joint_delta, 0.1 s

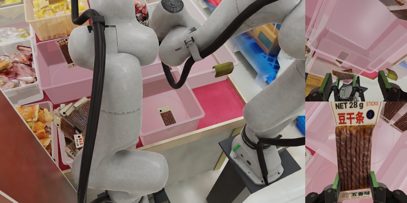R joints 6 -9 23 -145 -5 160 4, 482 -12 299, 39 11 -91, 51 -85 11, 52. L joints -29 32 18 -68 -21 86 -40, 614 29 387, -25 -16 -96, 52 -86 0, 83. Camera -283 304 1113, 53 -24 -82, -41 -91 0

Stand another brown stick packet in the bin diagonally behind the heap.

R465549516539398540576462 L511521505544497458465501
